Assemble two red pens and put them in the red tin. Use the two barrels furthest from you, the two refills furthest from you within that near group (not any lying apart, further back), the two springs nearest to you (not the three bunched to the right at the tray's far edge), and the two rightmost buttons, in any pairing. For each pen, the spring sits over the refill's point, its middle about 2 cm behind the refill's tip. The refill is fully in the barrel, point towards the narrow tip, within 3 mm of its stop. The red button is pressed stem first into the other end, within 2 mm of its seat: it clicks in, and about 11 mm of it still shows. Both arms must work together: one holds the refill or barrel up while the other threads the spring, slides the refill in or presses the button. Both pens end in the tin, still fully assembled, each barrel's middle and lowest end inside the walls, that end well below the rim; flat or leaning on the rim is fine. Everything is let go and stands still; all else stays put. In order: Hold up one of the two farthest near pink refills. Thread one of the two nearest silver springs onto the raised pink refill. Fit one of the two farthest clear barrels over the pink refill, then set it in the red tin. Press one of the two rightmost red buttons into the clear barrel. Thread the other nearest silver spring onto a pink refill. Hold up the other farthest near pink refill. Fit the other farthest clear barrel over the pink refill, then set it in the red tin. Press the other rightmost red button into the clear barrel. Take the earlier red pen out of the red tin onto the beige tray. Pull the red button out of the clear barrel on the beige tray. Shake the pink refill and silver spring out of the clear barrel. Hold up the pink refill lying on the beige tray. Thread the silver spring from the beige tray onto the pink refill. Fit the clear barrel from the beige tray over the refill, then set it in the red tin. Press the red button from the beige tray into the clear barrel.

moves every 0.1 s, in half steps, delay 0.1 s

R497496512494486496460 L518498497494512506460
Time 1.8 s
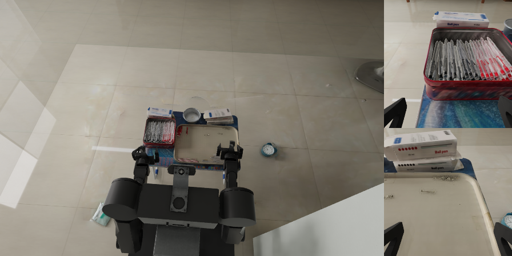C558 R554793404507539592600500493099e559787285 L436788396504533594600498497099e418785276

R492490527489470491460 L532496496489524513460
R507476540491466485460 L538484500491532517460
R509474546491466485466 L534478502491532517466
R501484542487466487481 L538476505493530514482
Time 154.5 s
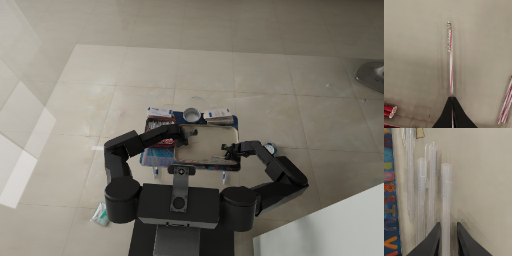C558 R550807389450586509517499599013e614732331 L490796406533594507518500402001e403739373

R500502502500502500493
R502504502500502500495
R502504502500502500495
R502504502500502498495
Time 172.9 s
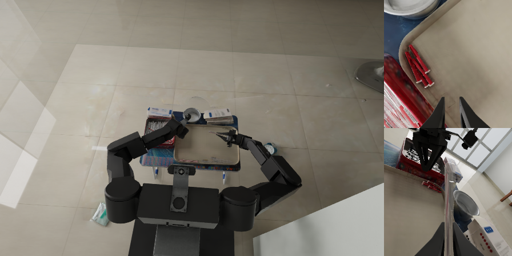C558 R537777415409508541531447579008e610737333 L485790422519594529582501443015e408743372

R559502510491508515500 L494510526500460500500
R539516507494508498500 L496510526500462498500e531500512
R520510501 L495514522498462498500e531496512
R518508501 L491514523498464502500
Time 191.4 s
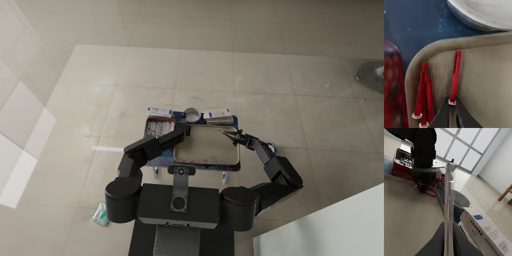C558 R545779417411509545535450579008e611737332 L485806432504594535599500489007e423750373

R474516498510498465500 L511454487500520500500
R470512496510496463500 L518444493506538500500
R470510498510496463500 L504440502510538499500
R472502504512494465500 L504444498508538497500
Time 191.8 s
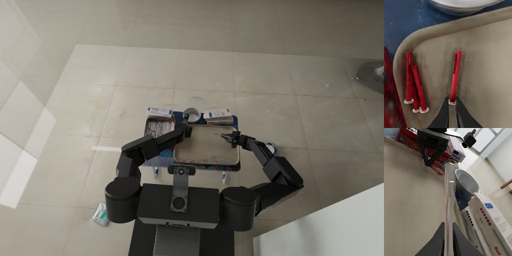C558 R541787416417532547520440577008e611736332 L487801428510594531595500470007e420747374

R472500506512494465500 L511454487506540498500
R470504506512496463500 L513456487506540498500
R464506502512494465500 L513462483506538498500
R460506503512494465500 L511464483508538499500
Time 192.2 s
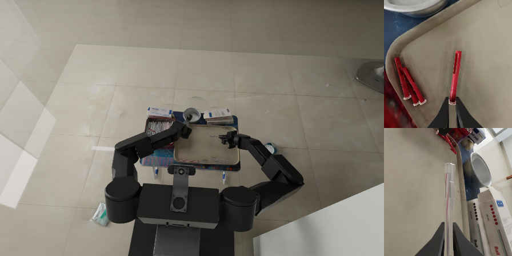C558 R540792417430551549501432573008e610735334 L489798423519594527583499445007e413744374

R454504503510494469500 L513474477506540500500
R442498500509492477500 L514476475506538498500
R437498492507492489500 L514480473506538498500
R439496486504492500500 L514482473506538500500
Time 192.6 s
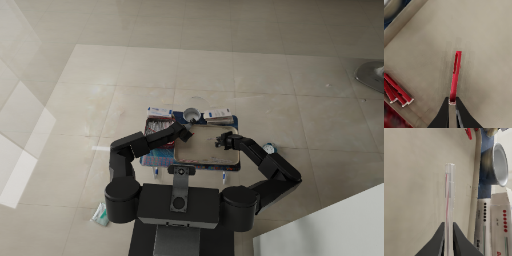C558 R535796416441562551488430571008e609735337 L492797416527594521565498424007e409741374

R455496487502494502500 L509482485506522500500
R468494494502494502500 L509482489506520500500
R476498496 L511484483504526500500
R480498497 L507484486504524500500
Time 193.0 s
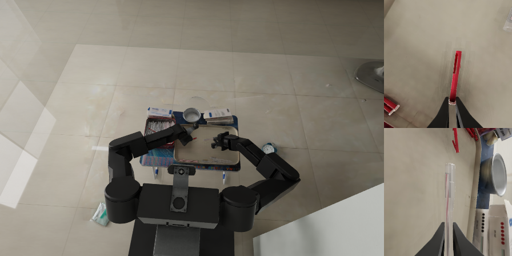C558 R532795416440562551487430570008e608736338 L495798411531594516550498413007e408740374

R480498497 L502482498506514500500
R480498497e492512501 L500482500506512500500
R480498497 L504482496506516500500
R480498495 L504484496504516500500e496492502
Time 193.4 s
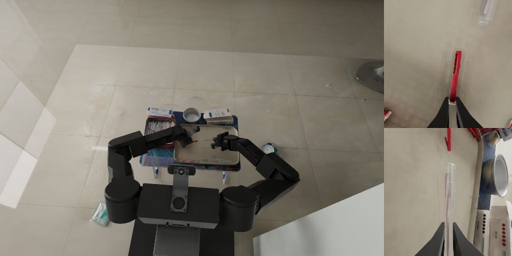C558 R531796415440562550485430570008e608736338 L496798409533594513541499409007e408739375

R492496501 L504484496504516500500e496492502
R498496502 L506486498506514500500
L502486504506508500500
R498496502 L499486508
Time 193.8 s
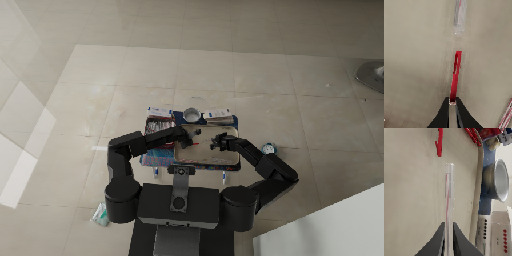C558 R530795415439562550486429569008e607737338 L497798406535593510532498405007e408739375

L499486508
L499488508
L499488508
L499486508
L497488508
L496490506
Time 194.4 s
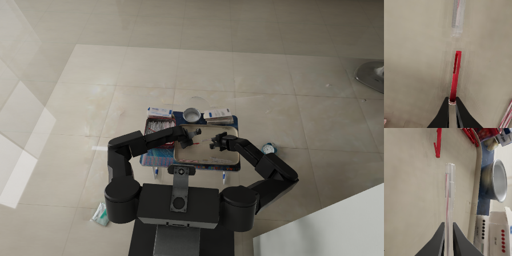C558 R530795415439561550486429569008e607737338 L497797407535593511532499405007e408738375

L498496502
L502498498
L504498498
L504496500
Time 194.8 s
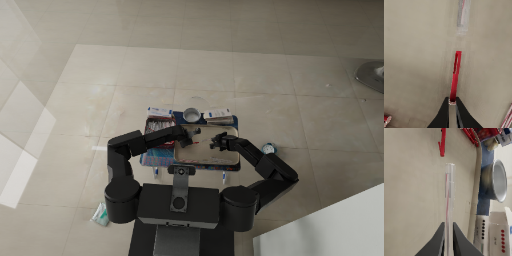C558 R530795415439561550486429569008e607737338 L496797407534593512532500405007e407738375

hold
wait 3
R496504500
R492506499
R490508499
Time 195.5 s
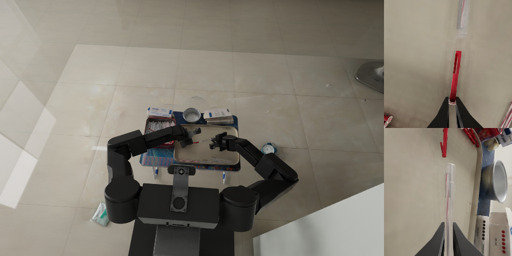C558 R529796415439561550485429569008e607738338 L496797408534593512532500405007e407738375

R494508498
R496506498
R500506500
R500504500
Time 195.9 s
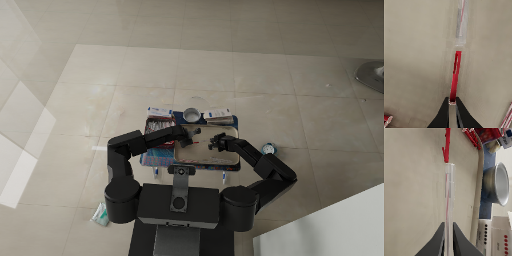C558 R527796414439561550485429569008e606739338 L496797408534593512532500405007e407738375

hold
R502504500
R502504500
R502504500
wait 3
R500502500
R496504498
R492504497
R490502497
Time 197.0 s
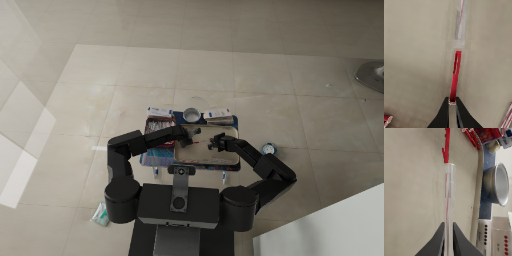C558 R527797414439561550486429569008e606739338 L496797408534593512532500405007e407738375

R490500497
R486498497
R480498495
R482496495
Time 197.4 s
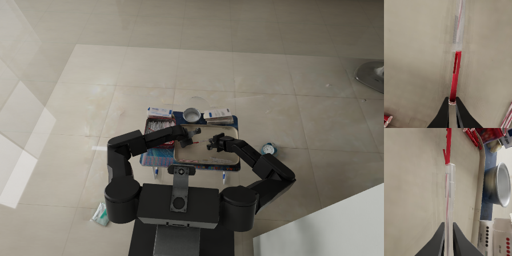C558 R525797414440562551486429569008e605740339 L496797408534593512532500405007e407738375

R488496495
R494496496
R496496496
hold
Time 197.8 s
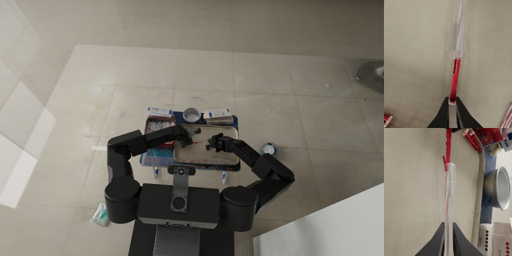C558 R524797414439561550486429569008e604740339 L496797408534593512532500405007e407738375

hold
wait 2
R486500497
R470500494
R455500491
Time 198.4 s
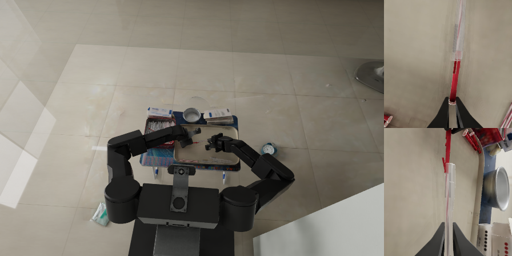C558 R523797414440562551485429569008e603741339 L496797408534593512532500405007e407738375

R449498489
R461496493
R470496494
R474498496
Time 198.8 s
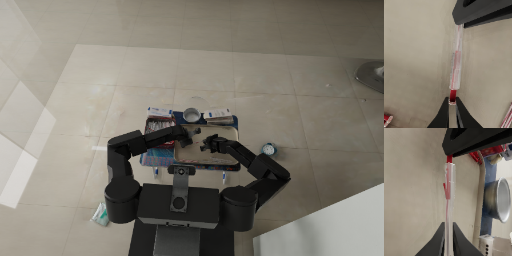C558 R517797413440562551485429569008e601743341 L496797408534593512532500405007e407738375

R465496492
R463498492
R465496492
R467496490 L504498498
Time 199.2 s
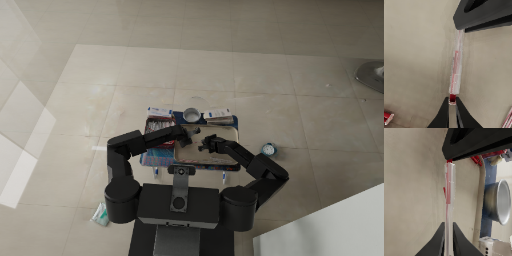C558 R514797413442562552485429569008e600744341 L495797408533594512533501406007e407738375

R471496490498496506500 L508498495
R471496490498496506500 L508498495
R473496490498496506500 L508498495
R473496490500496506500 L508498495
R477496491500496506500 L508498495
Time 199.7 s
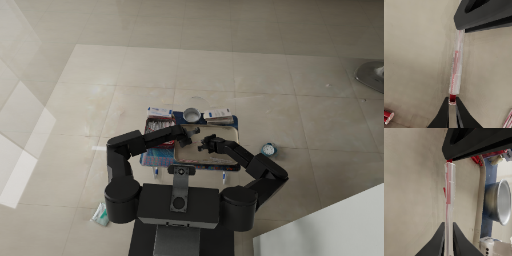C558 R514797413442562553486429569008e599745342 L495797408533594512533501406007e407737375

R486494493498494504500 L508498495
R488492495500494504500 L508498495
R494490498 L508498495
R500490498 L508496497
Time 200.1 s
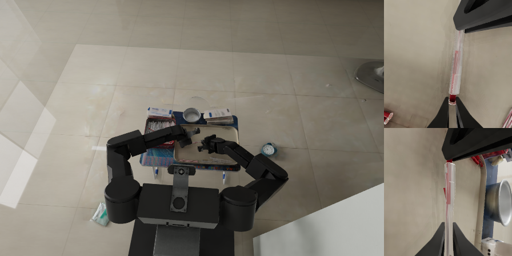C558 R514798412441562552486429569008e600745341 L495797408533594512533500405007e407737375

R502492498 L508498497
R500492500 L506498500
R498492500 L506498500
R498492500 L506500500
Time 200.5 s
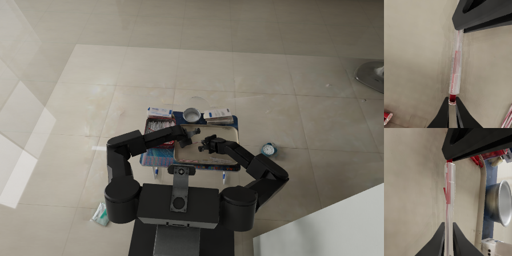C558 R514798412440562551486429569008e600745341 L495797408533594512532500405007e407738375

R498492500 L506498500
R498492500 L504500500
R498492500 L506498500
R498492500 L506498500
R498492500 L504498500
R498492500 L506498500
R498492500 L506498500
R498492500 L504500500
R498492500 L506498500
R498492500 L506498500
R498492500 L506498500500500500514
R498492500 L504500500500500500512
R500494502 L504500500500500500507
R506498506 L492502503
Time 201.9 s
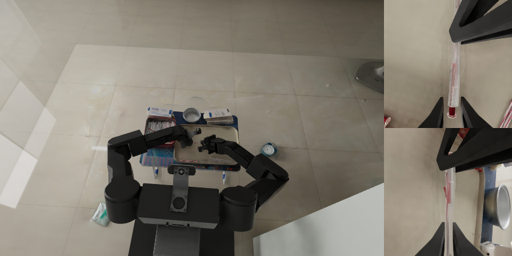C558 R513797411438561550486429569008e600745341 L497797407535593511531500405018e408738375

R509500507 L488504505
R508502505 L488504505
R508504503 L468488498
R508502503 L445472492
R506502502 L425468483500500498500
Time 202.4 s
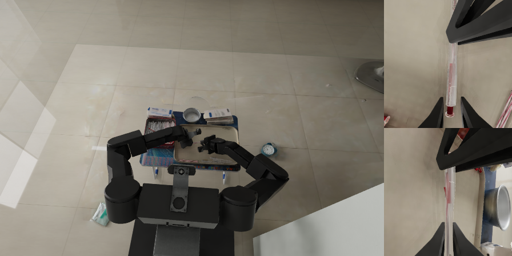C558 R513797411438561550486429569008e600745341 L493795406534593511531500405018e404737374

R506502502 L424472479502504498500
R504502502 L438480476502506498500
R483492509492508501500 L442484470500508498500
R461484517484514503500 L438486468500508496500
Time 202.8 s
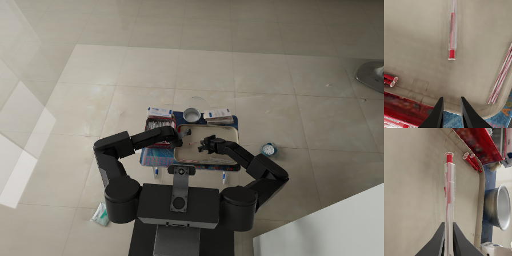C558 R514798411441564550487432572008e598745342 L481790401535593511526501404018e390733368

R437468524486514507500 L428490467500506496500e433490452
R434454532489514509500 L426494465498506498500e434490448
R442460532487514509500 L429496461498506498500
R448466531486516507500 L432492464500506498500
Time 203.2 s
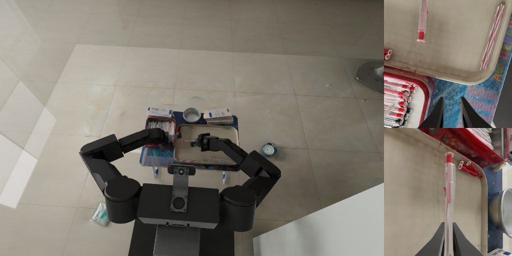C558 R502794413444568547498442581008e591748347 L467788395538592509521501402018e379729360

R446468530486516507500 L428490465500506498500
R442464528486514507500 L427492463498508498500
R444464530486516507500 L430494465498508498500
R442466530486516507500 L430492467498506498500
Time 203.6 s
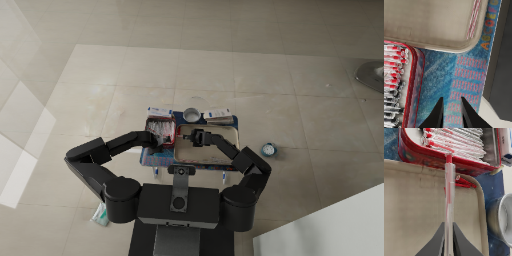C558 R493790417447572545509452587008e582751353 L454786389541591507514501401018e368723351

R442472528484516507500 L428494465500506500500
R444474528484516507500 L426492467500504500500
R438474532483518509500 L453498479
R430478533481520509500 L480502493
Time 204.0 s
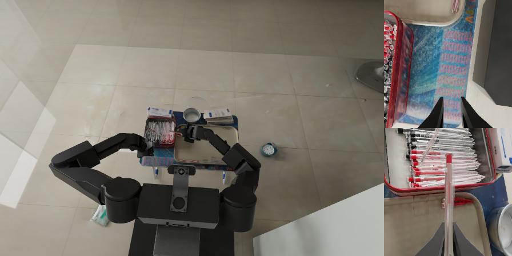C558 R482787421450576542522465591008e570753358 L441784384542591505511500401018e361718343

R444482526486514507500e433510520 L502502496
R443488524484514507500e431508519 L502504494
R442498530478520507500 L502504496
R445502520484514505500 L500502498
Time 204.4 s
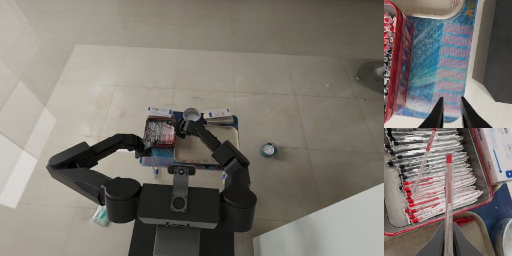C558 R471786425453580538535478591008e557754362 L441785383542591505511500401018e360717342

R441496522484514505500
R440500530480520507500
R444500528484516507500
R441508518482514507500
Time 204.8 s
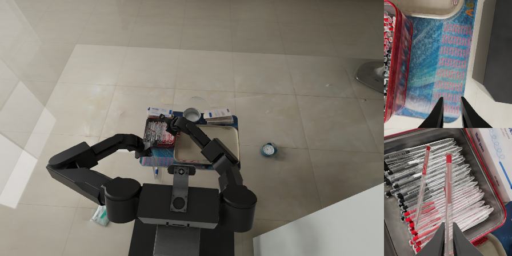C558 R459787428453582534545489589008e544753365 L441784383542591505511500401018e360717342

R451518523478520505500
R461516519484514503500
R473518510494504502500
R491526511e491482513
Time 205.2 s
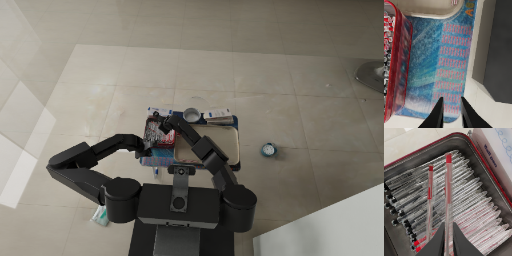C558 R451791431453583530553499585008e534751367 L441784383542591505511500401018e360717342

R499530508e493482512
R503514508
R503512508
R498510506
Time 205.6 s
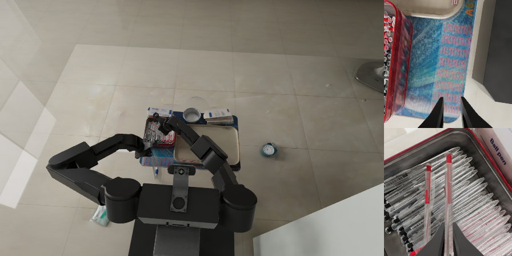C558 R451796432453583529554501584008e533750368 L441784383542591505511500401018e360717342

R498512504
R496510502
R494510500e495486508
R492510499e495486508
